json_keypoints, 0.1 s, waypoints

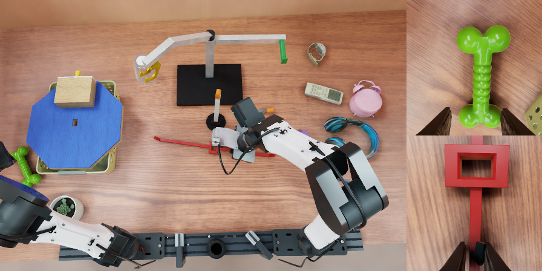R 275 -60 16, 5 29 -95, 98 -18 0, 16. L 231 596 93, 14 8 -99, 52 -85 1, 39. Camera 33 31 895, 32 0 -95, -2 -100 -1
{"right": {"points": [269.0, -94.9, 130.1, 257.7, -56.3, 15.7, 292.8, -62.8, 15.6]}, "left": {"points": [213.8, 586.6, 211.7, 246.1, 570.6, 93.5, 215.3, 621.3, 93.1]}}

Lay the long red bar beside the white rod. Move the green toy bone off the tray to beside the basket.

{"right": {"points": [270.5, -95.6, 130.0, 248.6, -54.6, 16.1, 302.0, -64.5, 15.2]}, "left": {"points": [214.2, 586.5, 211.8, 246.2, 569.8, 93.5, 215.1, 621.0, 93.0]}}
